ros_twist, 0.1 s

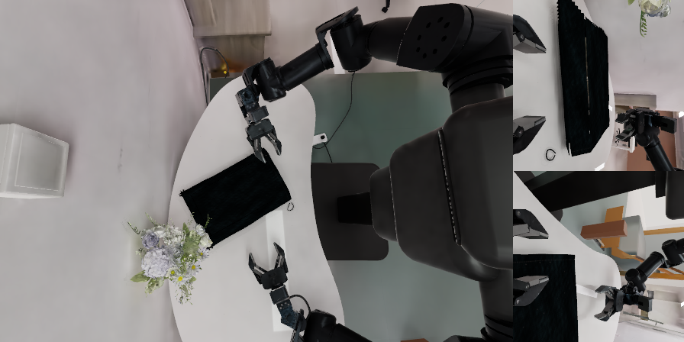R 283 -170 116, -41 83 -39, 90 44 0, 50. L 313 137 64, 36 -89 -29, -93 -37 0, 80. Camera 333 23 894, 0 -18 -98, -100 1 0

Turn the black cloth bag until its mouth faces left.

right_twist: {linear: {x: 0.010, y: -0.004, z: -0.002}, angular: {x: -0.04, y: 0.01, z: 0.11}}
right_gripper: {position: 0.048}
left_twist: {linear: {x: 0.015, y: 0.008, z: -0.002}, angular: {x: -0.07, y: -0.03, z: -0.04}}
left_gripper: {position: 0.080}
